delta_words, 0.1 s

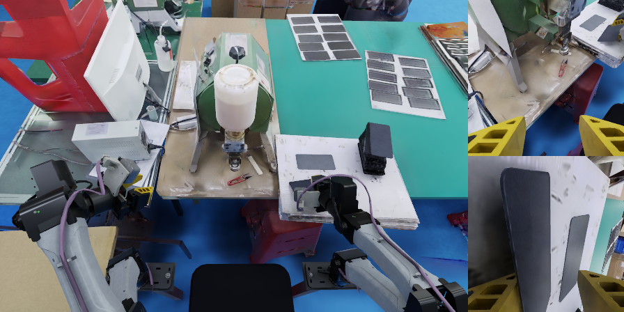R 300 779 391, -14 62 77, -11 -78 61, 40. L -213 562 282, 61 50 61, 71 -1 -70, 43. Camera 868, 2 84 55, 100 -2 0

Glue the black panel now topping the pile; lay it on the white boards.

R right 0 tipaway 0 open 5 L right 0 tipaway 0 close 1
